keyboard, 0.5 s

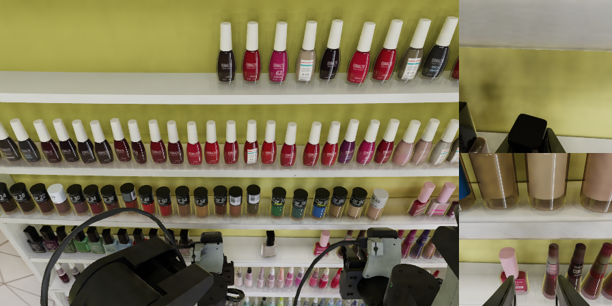R 237 534 352, -3 26 97, 100 1 3, 29. L -54 588 408, -7 7 99, 100 0 7, 19. Camera 503, -1 63 78, 100 1 0

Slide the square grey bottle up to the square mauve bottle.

R> d55 r34 w2 i3 q1 j1 L> a9 r3 k1 q1 l1 z15
